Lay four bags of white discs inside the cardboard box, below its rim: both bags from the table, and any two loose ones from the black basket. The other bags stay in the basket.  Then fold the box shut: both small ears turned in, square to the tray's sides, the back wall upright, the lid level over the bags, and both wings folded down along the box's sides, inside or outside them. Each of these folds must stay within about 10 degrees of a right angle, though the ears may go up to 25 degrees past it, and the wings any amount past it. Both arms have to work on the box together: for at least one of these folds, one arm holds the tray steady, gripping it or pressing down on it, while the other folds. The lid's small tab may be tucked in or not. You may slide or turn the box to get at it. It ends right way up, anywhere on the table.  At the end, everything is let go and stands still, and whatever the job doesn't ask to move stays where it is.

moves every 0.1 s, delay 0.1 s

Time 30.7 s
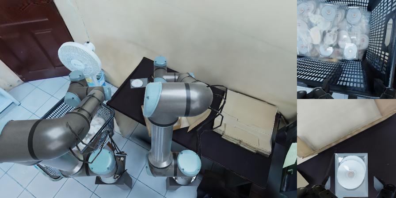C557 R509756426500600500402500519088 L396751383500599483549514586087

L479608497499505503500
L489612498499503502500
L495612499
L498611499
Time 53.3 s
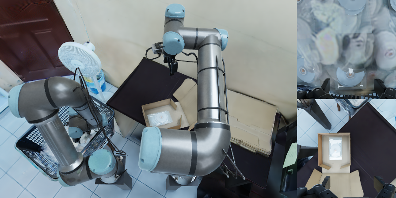C557 R519670404500600500474500597087 L371800355492597478553523581087

hold
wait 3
L498510498501501501500
L496520497503501502500
L495531495504501503500
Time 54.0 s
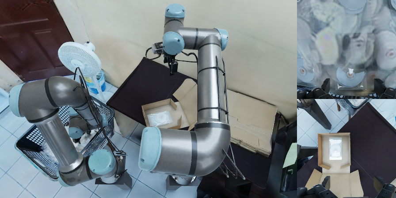C557 R519670404500600500474500597087 L371801355491597478553523581087

L494538493505501503500
L494536493504500502500
L495533493503500502500
L497523495502500501460
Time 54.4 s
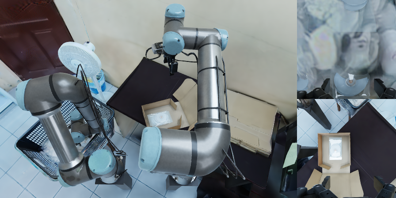C557 R519670404500600500474500597087 L370809354489598482554521582087

L498514497501500501460
L499508498500500500460
L500504499
L500502500500500500460
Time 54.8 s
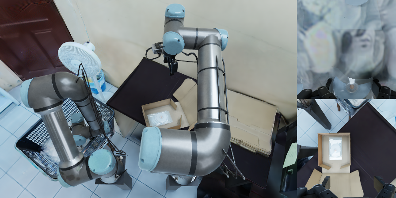C557 R519670404500600500474500597087 L369813353488598483553521582073

L501499500500500500460
L501499500500500500460
L501499500500500500460
hold
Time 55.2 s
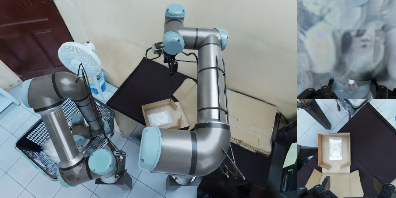C557 R519670404500600500474500597087 L369813353488598483553521582070

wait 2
L502484503
L504469505
L505443508
L506422509
L504405506
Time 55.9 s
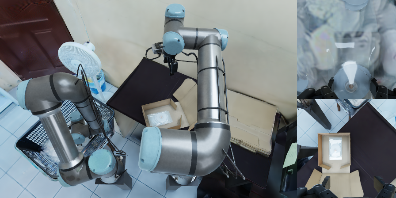C557 R519670404500600500474500597087 L370806354488598483553521582070

L502395502
L500389498
L499386496
L503385496500499500490
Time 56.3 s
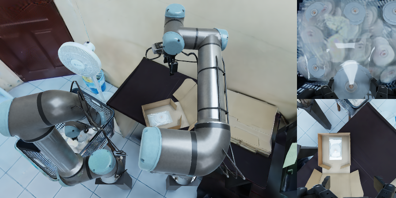C557 R519670404500600500474500597087 L371782355488598482553521582070

L508384496501498499490
L524389499501495499490
L540394503502493498490
L562412508503489497490
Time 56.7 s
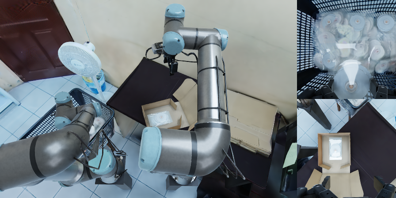C557 R519670404500600500474500597087 L373755355489598482552521583070

L579428512503486496490
L594451516504484496490
L603468519504482496490
L609482521504481495490
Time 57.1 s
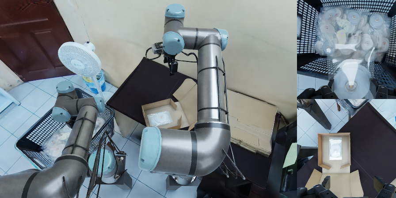C557 R519670404500600500474500597087 L390737357493599484543517588070

L612491523504481495490
L614496522504480495490
L614499522504480495490
L615500523504480495490
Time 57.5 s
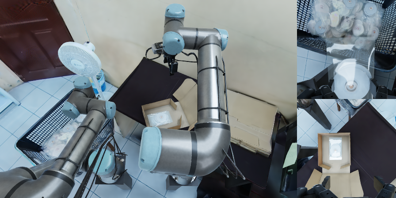C557 R519670404500600500474500597087 L417733362500599487529512595070

L615500523504480495490
L616501523504480495490
L616501523504481495490
L616501523504481495490
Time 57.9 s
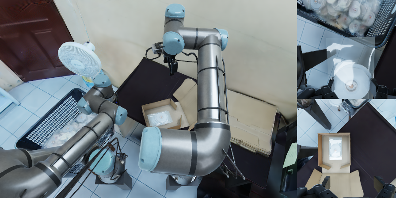C557 R519670404500600500474500597087 L444733367505599491513508599070

L616500523505481495490
L616500524505480494490
L617500524505480494490
L616501524505480494490
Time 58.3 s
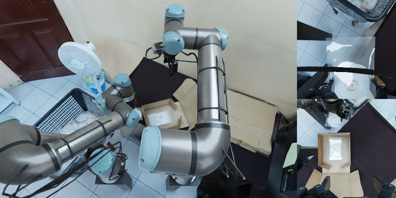C557 R519670404500600500474500597087 L472734372510599496498504600070

L616501524505480495490
L605517522504482495490
L594532519503484496490
L568551514502489497490
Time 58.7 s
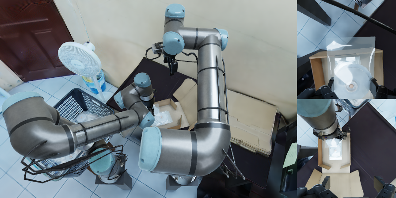C557 R519670404500600500474500597087 L498735377515599502481501598070

L544566509502493498490
L525565505501496499490
L511561502
L505544501
